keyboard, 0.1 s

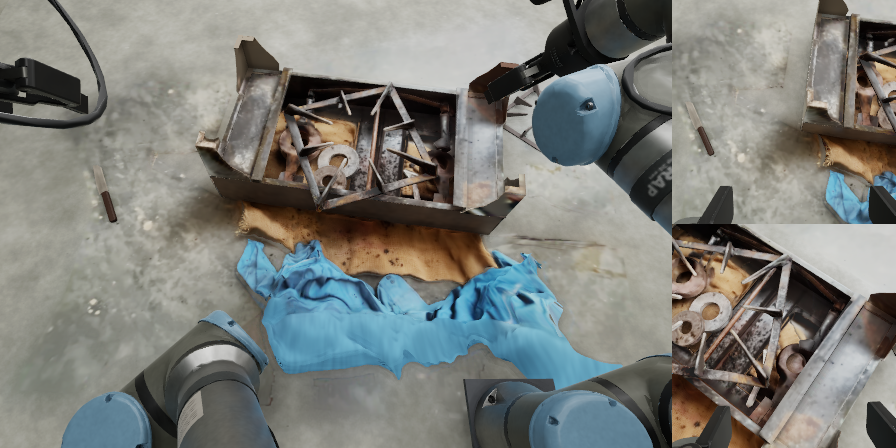R 273 445 444, -20 90 40, 88 -2 47, 87. L -348 334 312, 1 89 45, 100 -1 -1, 88. Camera 838, -1 91 42, 100 1 0

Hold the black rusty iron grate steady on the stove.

R> a16 f35 w11 q6 j1
